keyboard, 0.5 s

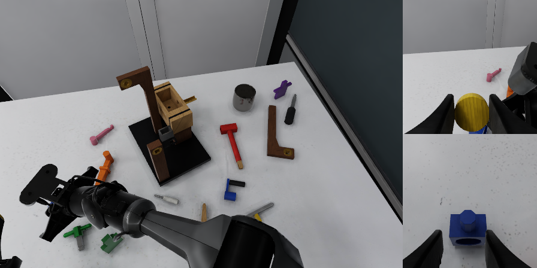R -327 550 205, -72 64 27, 35 0 94, 34. L -364 425 113, -10 21 97, 99 2 10, 30. Camera 646, 0 81 58, 100 0 0

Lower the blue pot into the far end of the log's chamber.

R> a11 f9 w6 x1 L> x30
